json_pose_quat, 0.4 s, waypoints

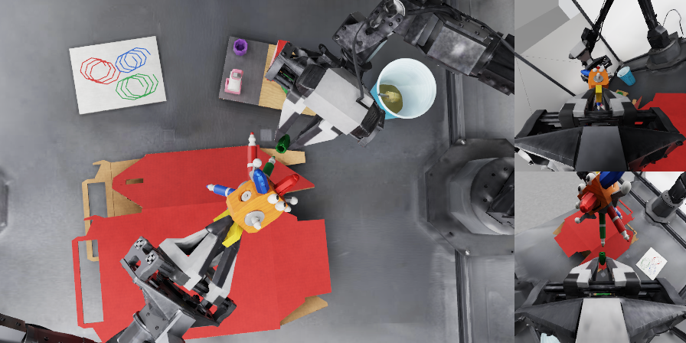R 79 -93 224, -57 47 -68, 56 82 10, 13. L -33 -17 287, 75 -66 -1, -49 -55 -67, 12. Camera 1 -9 867, 6 -7 -100, -2 -100 7
{"right": {"position": [0.079, -0.093, 0.224], "rotation": [0.367, -0.252, -0.881, -0.161], "gripper": 0.013}, "left": {"position": [-0.033, -0.017, 0.287], "rotation": [0.007, -0.529, 0.473, -0.705], "gripper": 0.012}}

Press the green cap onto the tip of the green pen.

{"right": {"position": [0.075, -0.090, 0.227], "rotation": [0.372, -0.251, -0.878, -0.163], "gripper": 0.000}, "left": {"position": [-0.035, -0.014, 0.293], "rotation": [0.000, -0.530, 0.469, -0.706], "gripper": 0.000}}
